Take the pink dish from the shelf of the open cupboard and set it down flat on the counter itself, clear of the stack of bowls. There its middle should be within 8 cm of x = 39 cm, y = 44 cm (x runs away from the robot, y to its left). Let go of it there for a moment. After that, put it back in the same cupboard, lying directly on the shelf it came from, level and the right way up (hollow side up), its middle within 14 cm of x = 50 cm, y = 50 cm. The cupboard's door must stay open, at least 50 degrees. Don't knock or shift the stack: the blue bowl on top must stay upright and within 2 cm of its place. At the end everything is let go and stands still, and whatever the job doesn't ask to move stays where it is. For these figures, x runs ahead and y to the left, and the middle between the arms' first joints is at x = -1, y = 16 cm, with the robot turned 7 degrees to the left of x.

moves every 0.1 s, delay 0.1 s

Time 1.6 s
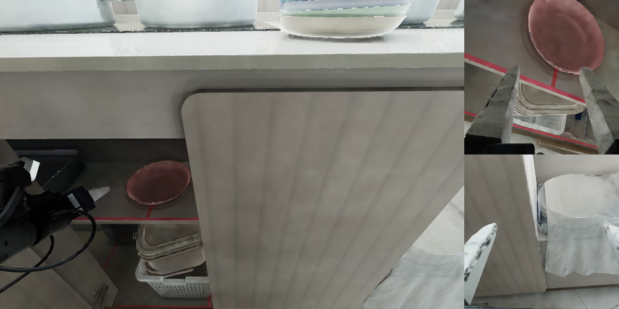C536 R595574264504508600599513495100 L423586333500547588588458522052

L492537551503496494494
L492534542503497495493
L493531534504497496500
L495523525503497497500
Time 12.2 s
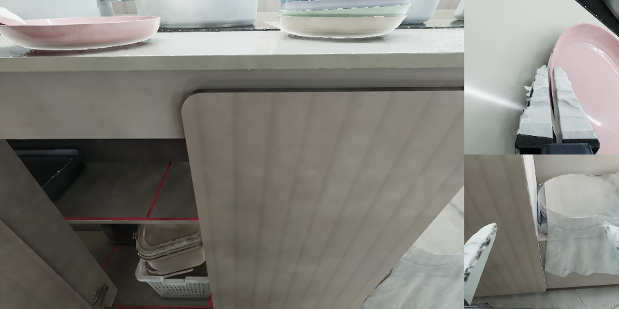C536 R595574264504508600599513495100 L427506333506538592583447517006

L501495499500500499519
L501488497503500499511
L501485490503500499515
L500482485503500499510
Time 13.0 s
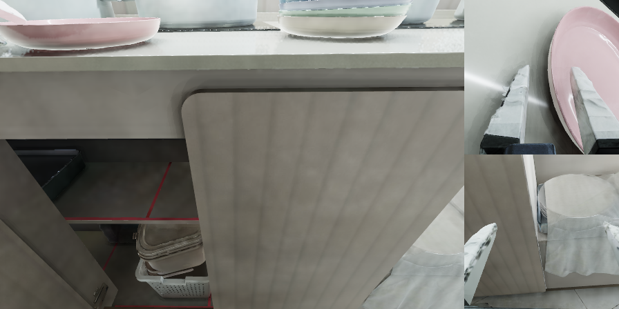C536 R595574264504508600599513495100 L428506327506544590583448519036

L499483491505500499500
L498485495505499499500
L498486497505499500500
L499487497505499499500
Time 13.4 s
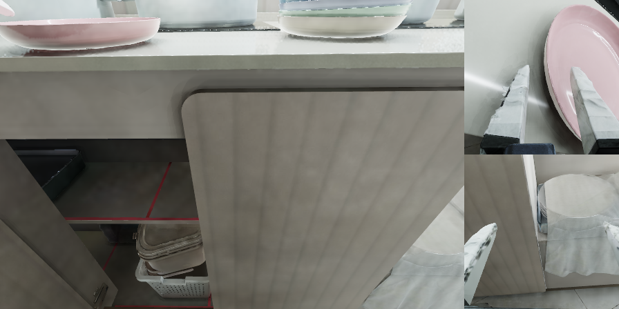C536 R595574264504508600599513495100 L428504325507543590583448519036

L499487497505499499500
L499487497505499499500
L499490497503499500500
L499494498
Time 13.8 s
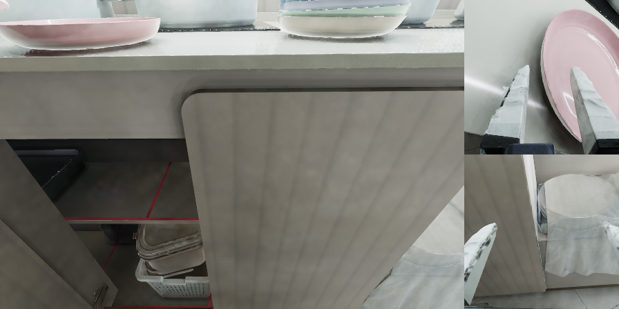C536 R595574264504508600599513495100 L428502324506540591583447518036

L500497500
hold
hold
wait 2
L500505508500500500496
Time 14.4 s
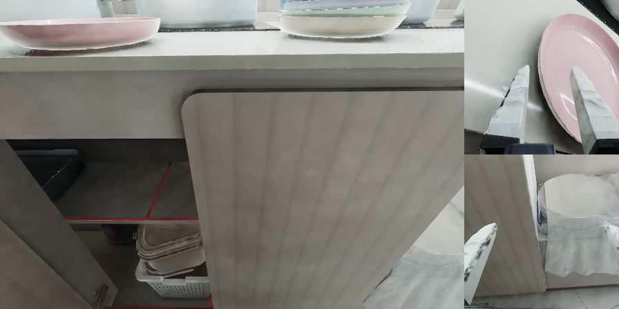C536 R595574264504508600599513495100 L427501324506539592583447517036

L500509514
L500512518500500500491
L502513520500501499493
L503511517499501499491
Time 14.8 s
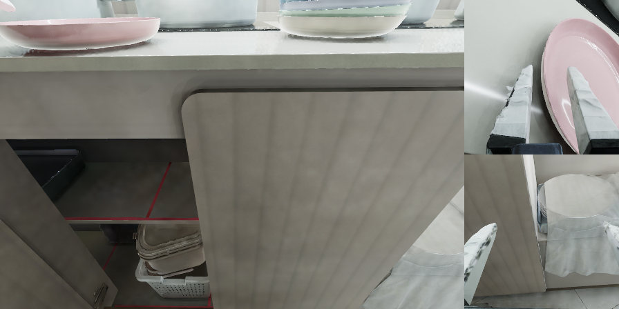C536 R595574264504508600599513495100 L427503329505538592583447517029

L503510513499501500494
L502506507500501500485
L500504502500500500488
L500502500500500500484
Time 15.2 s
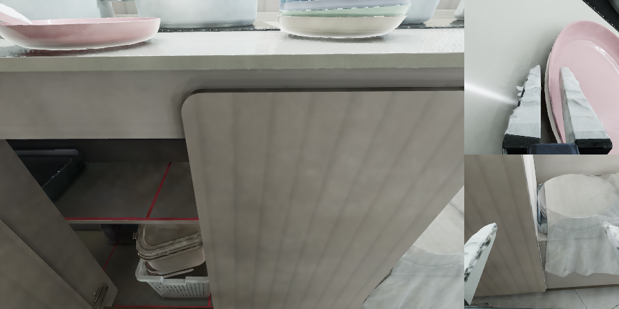C536 R595574264504508600599513495100 L427507333506540592583447518013

L500499499501500500490
L500498499501500501495
L501499499500500501495
L500499499500500500495
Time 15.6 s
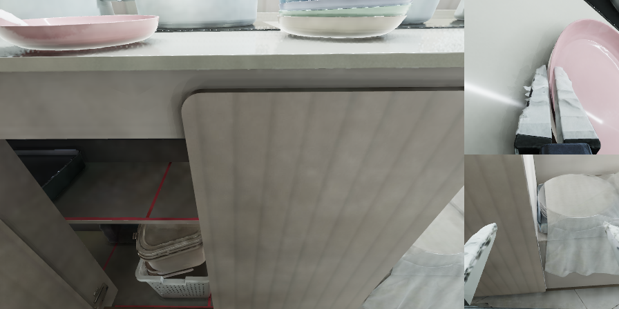C536 R595574264504508600599513495100 L427507334506539592583447518005

L501495498501501500495
L501491498502501500495
L500485495504500500495
L499481491505500500496
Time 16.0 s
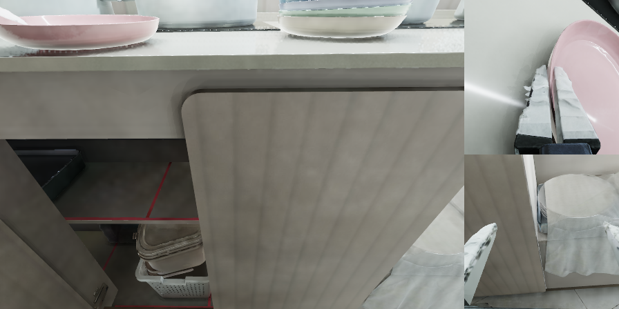C536 R595574264504508600599513495100 L427506333506539592583447517005

L499487493503500500496
L500490495
L500495498
L500497499
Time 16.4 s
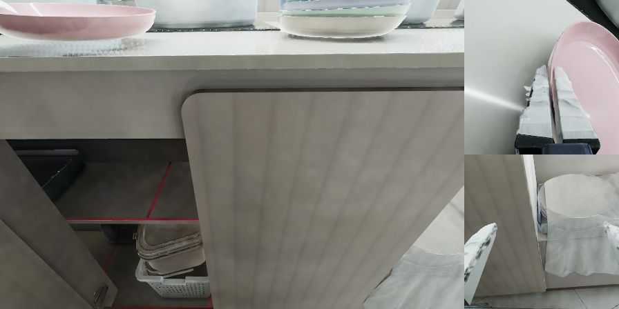C536 R595574264504508600599513495100 L427503331506537593583446516005

L500497499
L500497499
L500497499
L500497499
L500498499
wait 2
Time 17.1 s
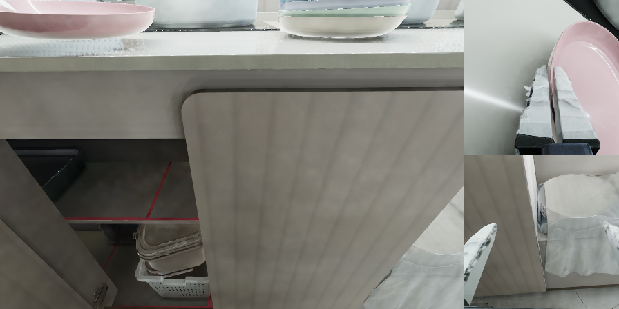C536 R595574264504508600599513495100 L427502331506536593583446516005

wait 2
L503496486500502500496
L505492472501504499496
L509488453501506498496
L512485443502506499496
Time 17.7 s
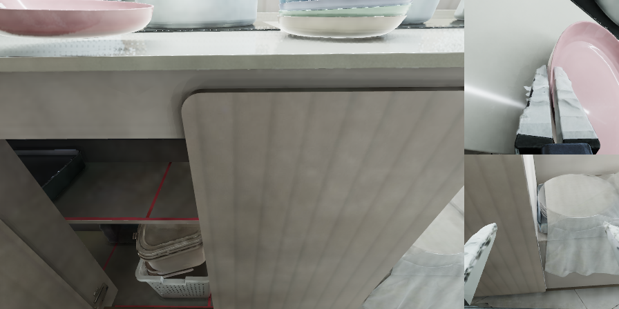C536 R595574264504508600599513495100 L429501325511536593583445512005

L515489437501506499496
L517492435500507498496
L517503439498507498496
L516509444498506498496
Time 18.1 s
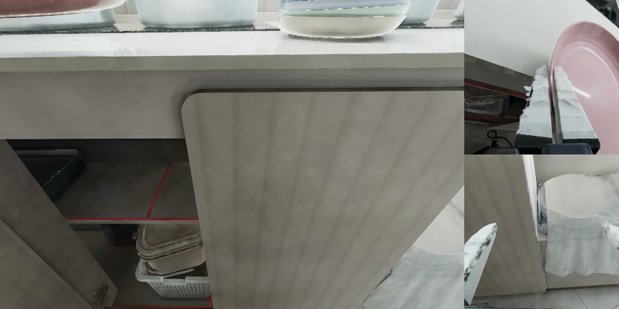C536 R595574264504508600599513495100 L435497301521535591582443503005

L512524456497504499496
L509535465497503500496
L505547480497502500496
L502552489497501500496
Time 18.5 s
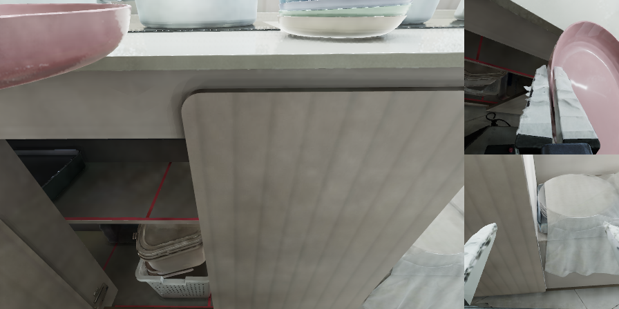C536 R595574264504508600599513495100 L439506286526537589582442501005

L499557495497500500496
L498559497
L496564501498499500496
L494567503498497500496
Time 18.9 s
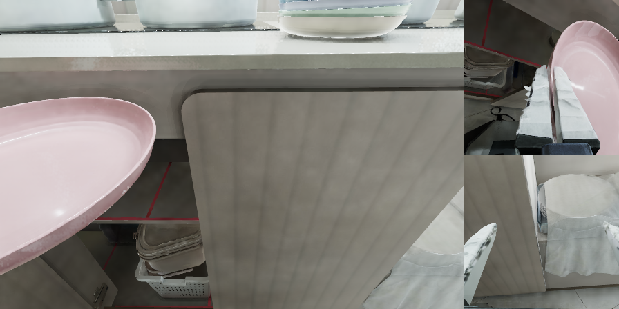C536 R595574264504508600599513495100 L439527284526539588582442501005

L491570511498495500496
L490570516498495500496
L487569525498494499496
L485567531497492499496
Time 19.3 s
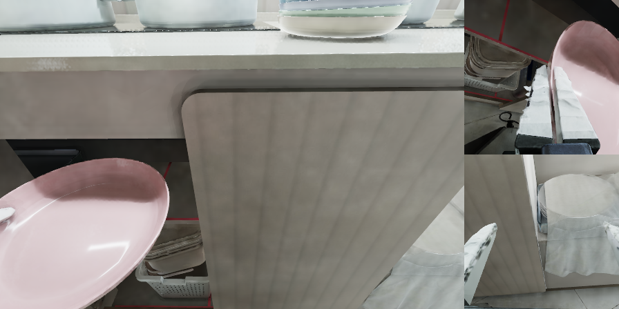C536 R595574264504508600599513495100 L435551289520538590582443506005

L484564539496492499496
L487562543496493499496
L487559548495493499496
L489557551495494499496
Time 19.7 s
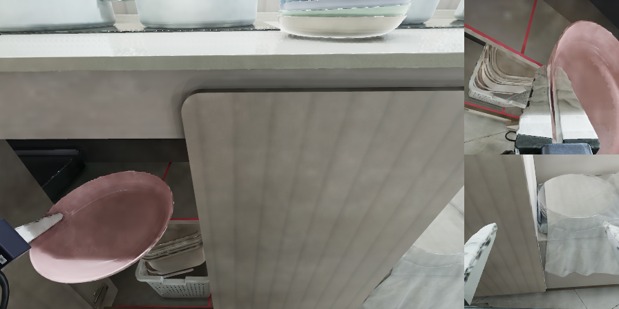C536 R595574264504508600599513495100 L428571305510537593580442515005

L489554555495495500496
L490551558495496500496
L490547561496496499496
L491540563498496499496
